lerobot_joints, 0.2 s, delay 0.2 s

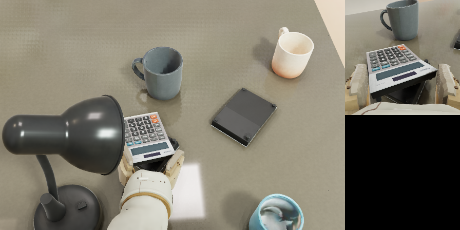R joints 30 -11 47 129 -67 71 -234, 524 42 49, 93 -12 -34, -17 -98 -13, 108. Camera 159 32 671, 59 -6 -81, -10 -100 0
{"j1.pos": 30.1, "j2.pos": -11.4, "j3.pos": 46.9, "j4.pos": 129.3, "j5.pos": -67.0, "j6.pos": 70.5, "j7.pos": -234.4, "grip.pos": 66}

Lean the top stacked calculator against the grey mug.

{"j1.pos": 27.7, "j2.pos": -14.0, "j3.pos": 44.8, "j4.pos": 124.7, "j5.pos": -61.0, "j6.pos": 70.4, "j7.pos": -228.5, "grip.pos": 40}
